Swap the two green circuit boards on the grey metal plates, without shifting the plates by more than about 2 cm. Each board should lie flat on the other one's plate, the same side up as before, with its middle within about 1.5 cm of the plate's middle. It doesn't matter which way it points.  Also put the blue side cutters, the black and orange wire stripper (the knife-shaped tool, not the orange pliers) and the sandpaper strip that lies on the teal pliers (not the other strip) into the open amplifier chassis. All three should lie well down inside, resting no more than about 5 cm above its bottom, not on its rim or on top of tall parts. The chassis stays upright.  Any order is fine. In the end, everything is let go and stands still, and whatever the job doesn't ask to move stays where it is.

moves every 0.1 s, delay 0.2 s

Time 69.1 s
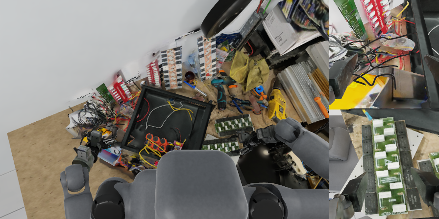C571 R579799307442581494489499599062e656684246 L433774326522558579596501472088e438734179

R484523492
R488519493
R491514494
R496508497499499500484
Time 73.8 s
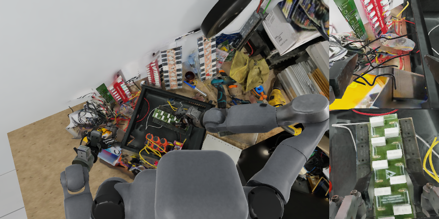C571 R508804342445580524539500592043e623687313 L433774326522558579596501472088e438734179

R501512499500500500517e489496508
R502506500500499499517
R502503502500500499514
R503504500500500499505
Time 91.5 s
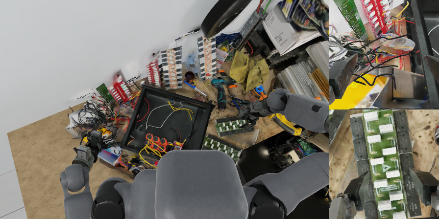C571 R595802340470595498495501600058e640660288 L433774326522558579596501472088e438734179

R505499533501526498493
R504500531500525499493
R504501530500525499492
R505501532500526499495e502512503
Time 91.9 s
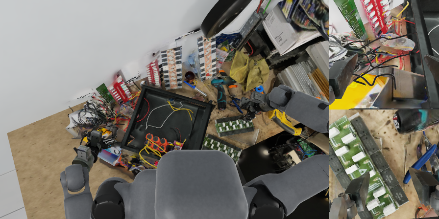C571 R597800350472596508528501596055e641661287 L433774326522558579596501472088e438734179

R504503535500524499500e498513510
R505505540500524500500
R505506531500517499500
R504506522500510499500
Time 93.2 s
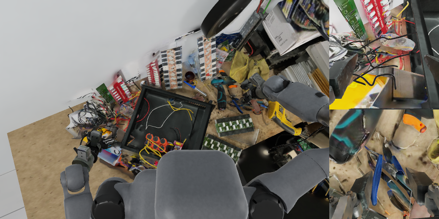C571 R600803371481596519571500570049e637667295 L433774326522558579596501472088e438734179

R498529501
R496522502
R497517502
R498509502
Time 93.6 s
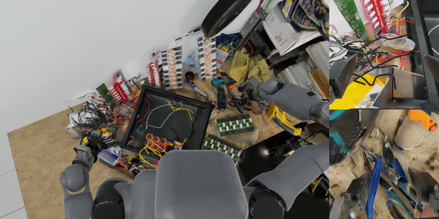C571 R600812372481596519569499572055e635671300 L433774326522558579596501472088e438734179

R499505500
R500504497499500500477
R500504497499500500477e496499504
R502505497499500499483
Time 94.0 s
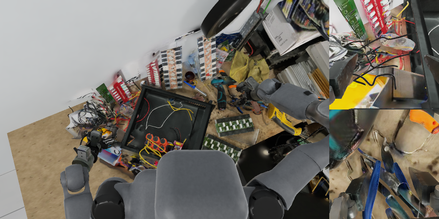C571 R599814373481596520569499572054e634672302 L433774326522558579596501472088e438734179

R504505496499500499492
R507493495499500499492
R510481493499500499492
R510474496
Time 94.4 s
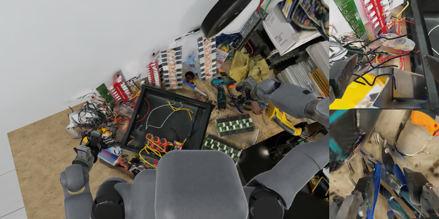C571 R598814373481596519569500573042e633671302 L433774326522558579596501472088e438734179

R507474500
R504485500
R502494501
hold
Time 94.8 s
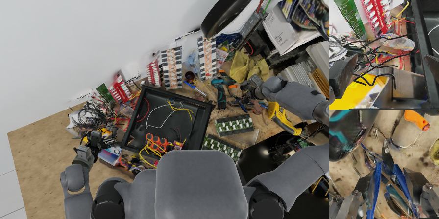C571 R602805372481596519569499572042e635666298 L433774326522558579596501472088e438734179

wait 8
R491489498
R483479497500498500490
R465461496501496501490
R456450495501496501490
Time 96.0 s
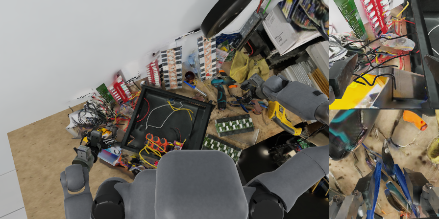C571 R599802371481597518569500573042e636663296 L433774326522558579596501472088e438734179

R444448495502495502490e488464497
R440453495502494502490e480463503
R436467490501493501490
R433478489501492501490
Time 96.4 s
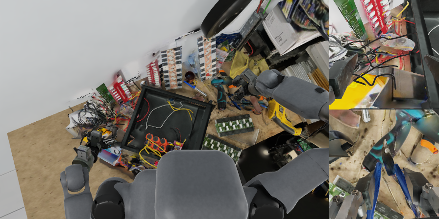C571 R583786369479596518566500575042e633654294 L433774326522558579596501472088e438734179

R427489487501491501490e465481524
R426495487501492501490e456482529
R428500485500491500490
R428501486500491501490
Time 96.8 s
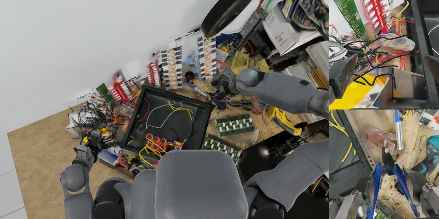C571 R557778365476595518559500581042e623646301 L433774326522558579596501472088e438734179

R426501486500492501490
R425501485501492501490e445492526
R426505485501492501490e442496525
R430510487501491500490
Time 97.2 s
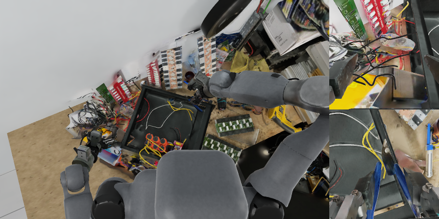C571 R529778361473595516551500586042e606644312 L433774326522558579596501472088e438734179

R436526489500493501490
R440539489500494502490
R453555488499495501490
R460561489499495501490e474563525
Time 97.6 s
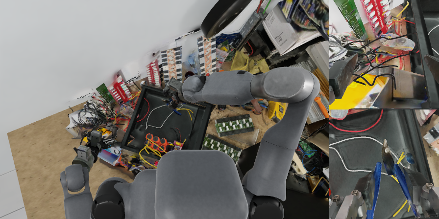C571 R504784358471595515542499591042e586648322 L433774326522558579596501472088e438734179

R472557491499496500490e487563519
R478549491
R487533494
R494522497e503528503
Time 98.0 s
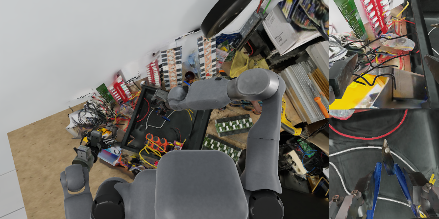C571 R490807355470595513537499593042e577669330 L433774326522558579596501472088e438734179

R499511499500500500517e510521502
R497505498499501502517
R496501498500500501514
R498501498500500500505
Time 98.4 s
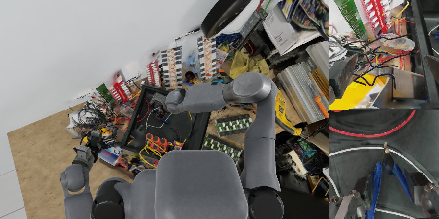C571 R489813355470595513537499593049e576678332 L433774326522558579596501472088e438734179

R498500498
R497500497
R498500498
R498500498
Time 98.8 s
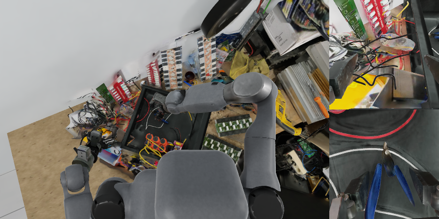C571 R489813355470594513537499593058e577678332 L433774326522558579596501472088e438734179

hold
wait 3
R503489499
R506478499
R522462504501503501500
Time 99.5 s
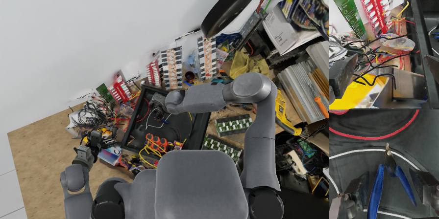C571 R488812353470595512536500593058e579676331 L433774326522558579596501472088e438734179

R536454506501506501500
R547452506501508501500
R548452505502508501500
R554458505502508501500
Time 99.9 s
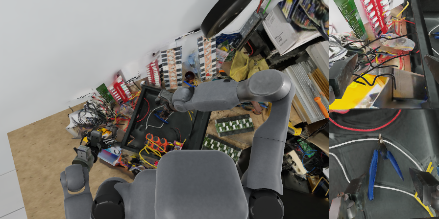C571 R498799354470594514541500591058e588667328 L433774326522558579596501472088e438734179

R558463505501508501500
R564474505501511501500e542466464
R566481506502514501500e539470462
R570492504502514500500
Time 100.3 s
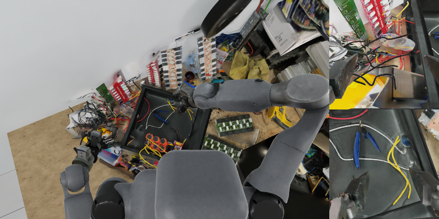C571 R519784355470593519552500586058e608656316 L433774326522558579596501472088e438734179

R570498504502514501500
R569502503501514501494
R569503504501515502494e536499460
R568503504501514502493e533500459
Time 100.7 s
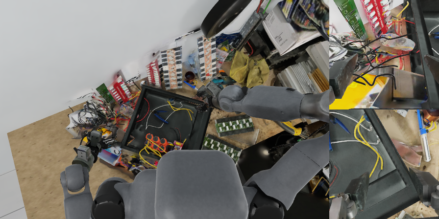C571 R545781357473593527566498575057e624650301 L433774326522558579596501472088e438734179

R570504504501514501500
R569504504501515501500
R570504505501515501500
R569508505501515502495
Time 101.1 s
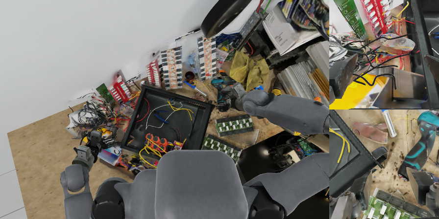C571 R571782358477592533579499561050e638652286 L433774326522558579596501472088e438734179

R568512506502515502495
R567519504501513501500e514513475
R565523504501510501500e509512483
R562527503501509500500
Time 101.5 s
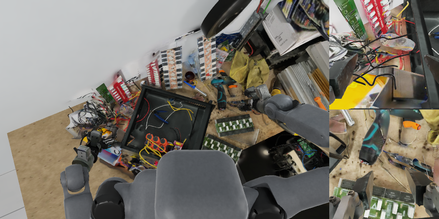C571 R597786359481591538589500545046e647658271 L433774326522558579596501472088e438734179

R558529502501509500500
R541524500500506500500
R529517499499504500500
R514508499
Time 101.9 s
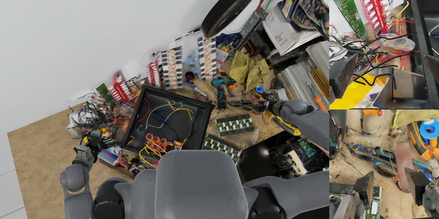C571 R620797361485590542594500534045e650663267 L433774326522558579596501472088e438734179

R506503501
hold
hold
hold
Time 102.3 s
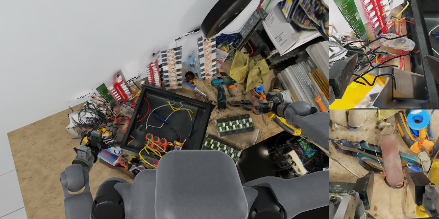C571 R624799360486590541595500533045e650664268 L433774326522558579596501472088e438734179

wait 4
R501509505
R503518510500499500500
R502525510
R501527510
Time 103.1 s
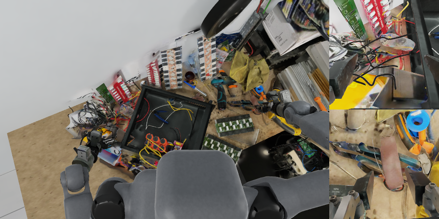C571 R624800362485590542595500532045e649665270 L433774326522558579596501472088e438734179

R498522507
R499517505
R499510502500500499486
R500504500500500499486
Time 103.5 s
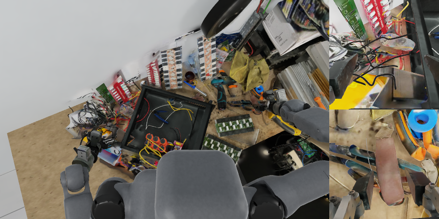C571 R624809366485590541594500533045e646668280 L433774326522558579596501472088e438734179

R499501499499499500472
R499501499499499500479
R501500500500500500486
R500500499500500500486
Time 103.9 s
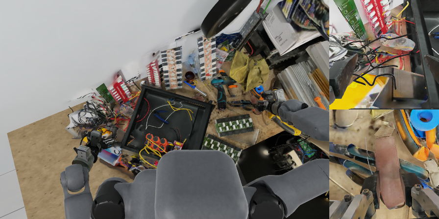C571 R624811367485590541594500533029e646668282 L433774326522558579596501472088e438734179

R500489496500500500486
R501477493
R502473494
R501475496e510497471
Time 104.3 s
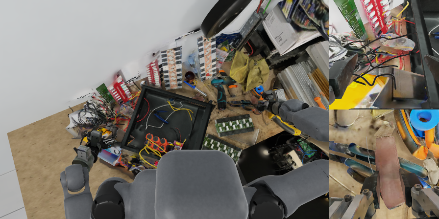C571 R624808365486590540594500534029e647668280 L433774326522558579596501472088e438734179

R500485498e507500481
R499494501
hold
hold
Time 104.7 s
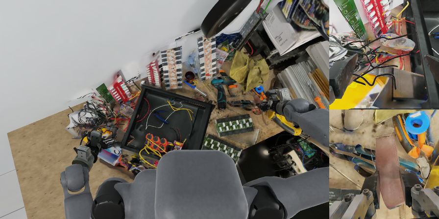C571 R624801364486590541594500533029e649666271 L433774326522558579596501472088e438734179

hold
R491492497500498500490
R482484495500497500490
R465470493500494500490
R453461490501492501490
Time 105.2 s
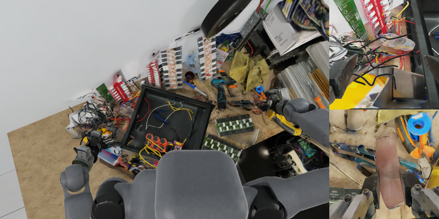C571 R622799363485590541594500535029e650665270 L433774326522558579596501472088e438734179

R443460490501490501490
R441465488501490501490
R437474487501487500490
R434480486501485500490e483473523
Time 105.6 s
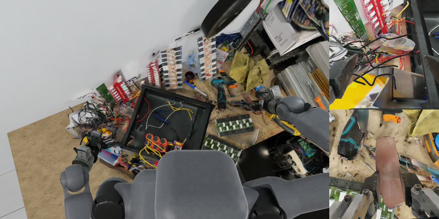C571 R604786359481590539590500545029e650660266 L433774326522558579596501472088e438734179

R432490484500484500490e478473534
R434498482499484499490
R433501481499484500490
R432501482499484500490
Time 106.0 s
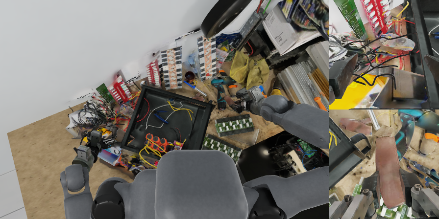C571 R579779354474590536579499561029e644652274 L433774326522558579596501472088e438734179

R433502482499484500490
R432501482499484500490
R433503481499484500490
R432505482500483500490
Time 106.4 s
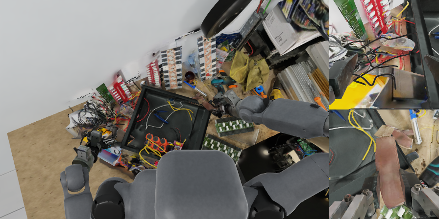C571 R553779348467590529565500576029e634649290 L433774326522558579596501472088e438734179

R442524484500484500490
R452541487500485500490
R473558490499488499490e472543541
R486565493499490499490e479550533
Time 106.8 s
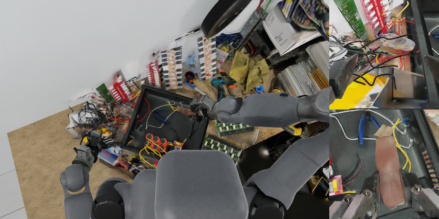C571 R528784343461590521546499589029e619651307 L433774326522558579596501472088e438734179

R496559496498494500490
R498549496498496500490
R501533499
R502522498
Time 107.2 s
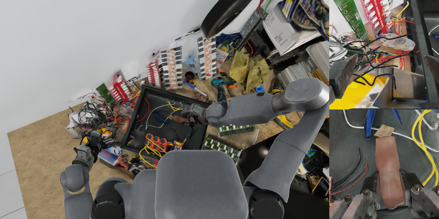C571 R522808341458590516534499594029e610667319 L433774326522558579596501472088e438734179

R501511499500500499517
R502506499500500499517
R501502499500500500514
R501502500500500500505
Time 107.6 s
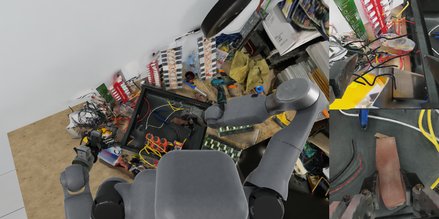C571 R522813341459590515534499594035e608672321 L433774326522558579596501472088e438734179

R501502500
R502502500
hold
hold
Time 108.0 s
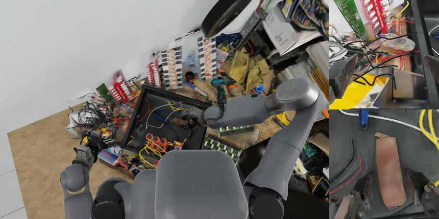C571 R522814341459590515534499594044e608672322 L433774326522558579596501472088e438734179

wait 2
R503488499
R505475499
R513456508501505501500
R521443514501510502500
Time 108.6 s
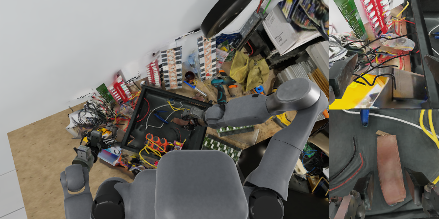C571 R523811340459590515534500594044e610670320 L433774326522558579596501472088e438734179

R528439521502512502500
R531440524503512502500
R540453530504516502500e544486452
R548464535504520503500e543498452
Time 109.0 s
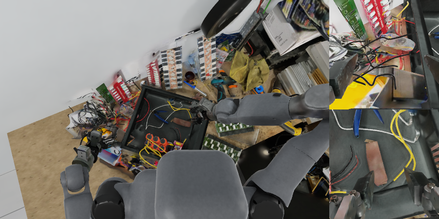C571 R533791345460589520546500589044e622658308 L433774326522558579596501472088e438734179

R553481537503521504505
R556492539503521503505
R559504539503522503507
R558510539503522503505
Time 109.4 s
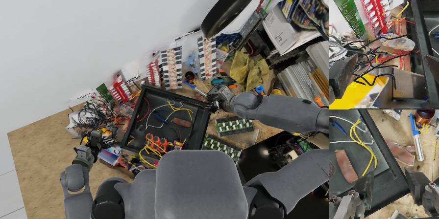C571 R552780358464587534567499574046e636656292 L433774326522558579596501472088e438734179

R557522535502518502500
R555529533502514501500
R552537530501513501500
R550542529501513501500e500527512
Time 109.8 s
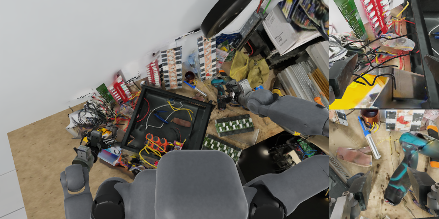C571 R576787375473584547585499552052e641663287 L433774326522558579596501472088e438734179

R545543527501512501500e498529514
R542541526501512501500
R530530519500508501500
R519519513500505500500
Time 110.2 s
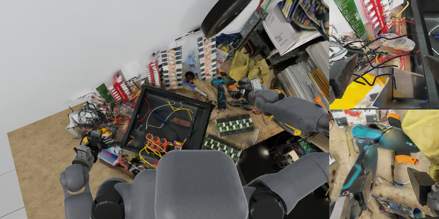C571 R595803386480582553593500536052e641671291 L433774326522558579596501472088e438734179

R508507508
R502502503
R499499502
R498498502
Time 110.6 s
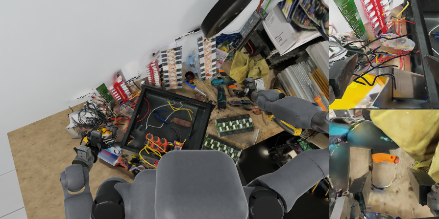C571 R600808388482583553595500532052e640675294 L433774326522558579596501472088e438734179

R498499502
R499499501
hold
hold
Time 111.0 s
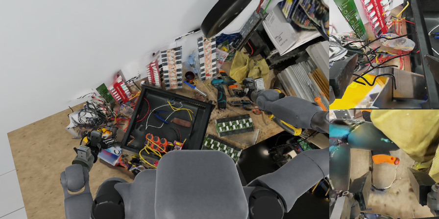C571 R600808389482582554595500532052e640676295 L433774326522558579596501472088e438734179

hold
R499502502
R499503503500502501500
R498505504
R498506503500502500500
R498506504
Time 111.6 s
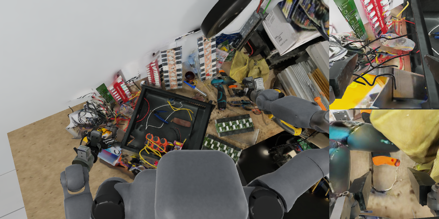C571 R600808390482582554595500531052e639676295 L433774326522558579596501472088e438734179

R497505503
R498505504500501500500
R498506504500502500500
R498506504
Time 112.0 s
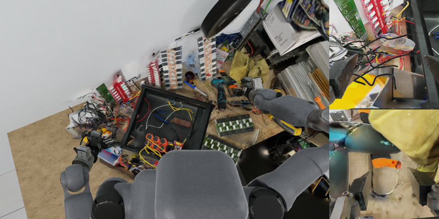C571 R599810392483582554596500528052e638678298 L433774326522558579596501472088e438734179

R498506503500501500500
R498504503
R499505502
R499505503
